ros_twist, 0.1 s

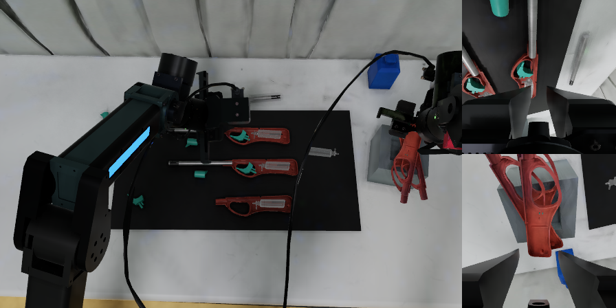R 474 -307 136, 32 -11 -94, 30 95 0, 46. L 518 34 59, 25 -56 -79, 96 6 26, 18. Camera 140 -6 853, 36 4 -93, 4 -100 -2

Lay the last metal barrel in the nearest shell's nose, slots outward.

right_twist: {linear: {x: 0.000, y: 0.000, z: 0.000}, angular: {x: 0.00, y: 0.00, z: 0.00}}
right_gripper: {position: 0.047}
left_twist: {linear: {x: 0.155, y: -0.098, z: -0.043}, angular: {x: -0.14, y: -0.26, z: -0.01}}
left_gripper: {position: 0.017}
